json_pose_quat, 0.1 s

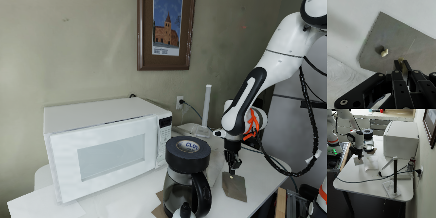R 307 -169 54, -17 8 -98, -63 76 17, 10. Camera 191 545 551, 58 -76 -30, -79 -61 4
{"arm": {"position": [0.307, -0.169, 0.054], "rotation": [0.065, 0.343, -0.935, -0.065], "gripper": 0.010}}

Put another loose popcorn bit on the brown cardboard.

{"arm": {"position": [0.290, -0.154, 0.045], "rotation": [0.062, 0.341, -0.936, -0.065], "gripper": 0.000}}
